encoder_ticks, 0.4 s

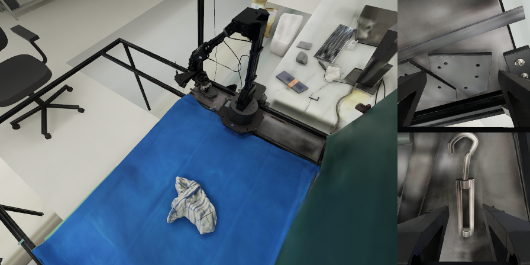R joints 98 -9 59 0 40 24, -205 -496 31, 0 -1 -100, 29 96 0, 31. L joints -94 5 44 -15 45 -59, -264 528 25, 7 19 -98, -92 40 1, 66. Camera 131 -87 761, -29 42 -86, 83 56 0
3158,1945,2717,2050,2505,2322,31,974,2106,2549,1873,2560,1374,66

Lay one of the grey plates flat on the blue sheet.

3156,1955,2719,2052,2495,2321,29,974,2113,2555,1869,2550,1378,66
